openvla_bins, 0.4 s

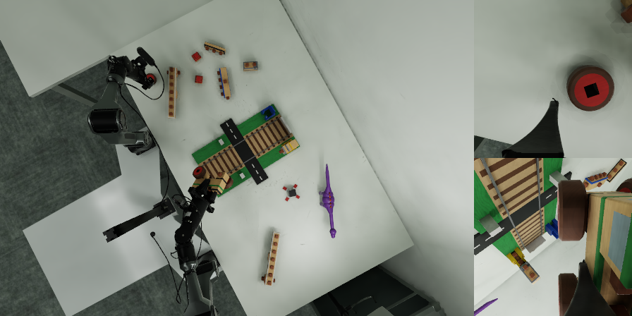R -103 98 1121, 35 -78 52, -45 -63 -63, 31. L -392 -344 1283, 10 -7 99, 69 73 -2, 75. Camera 1331, 0 -4 -100

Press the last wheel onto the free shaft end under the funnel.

128 128 128 128 128 128 0 128 128 128 128 128 128 194
